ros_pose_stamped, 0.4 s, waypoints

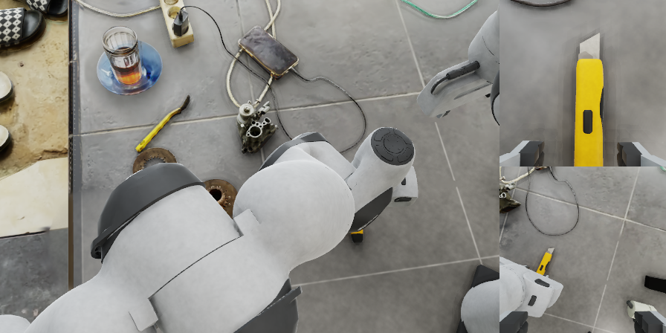R 325 -308 324, 0 0 -100, 22 -97 0, 78. L 270 -167 40, 0 1 -100, -20 -98 -1, 54. Camera 4 106 994, 38 -7 -92, -19 -98 0
right_pose: {position: {x: 0.3252, y: -0.3076, z: 0.3236}, orientation: {x: 0.994, y: 0.113, z: 0.002, w: 0.001}}
right_gripper: {position: 0.0780}
left_pose: {position: {x: 0.2703, y: -0.1670, z: 0.0395}, orientation: {x: -0.995, y: 0.099, z: 0.002, w: 0.004}}
left_gripper: {position: 0.0537}

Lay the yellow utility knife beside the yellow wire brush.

right_pose: {position: {x: 0.3247, y: -0.3073, z: 0.3239}, orientation: {x: 0.994, y: 0.113, z: 0.001, w: -0.001}}
left_pose: {position: {x: 0.2778, y: -0.1745, z: 0.0175}, orientation: {x: -0.995, y: 0.100, z: -0.002, w: 0.000}}
left_gripper: {position: 0.0557}
